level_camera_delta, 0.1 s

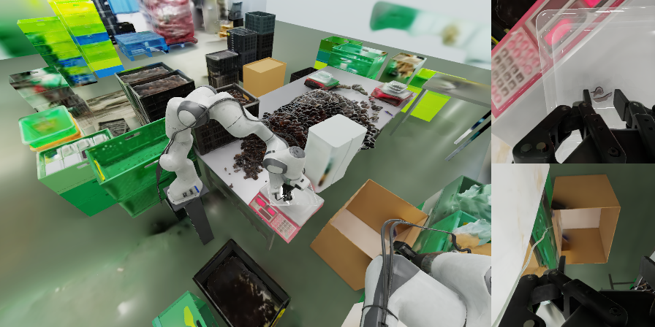R 491 595 138, 37 88 31, -60 -2 80, 87. L 215 863 537, 1 100 0, -1 0 100, 34. Camera 994, 0 74 67, 100 0 0

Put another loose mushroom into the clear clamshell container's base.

R500500500500500500501 L500484499500500500499
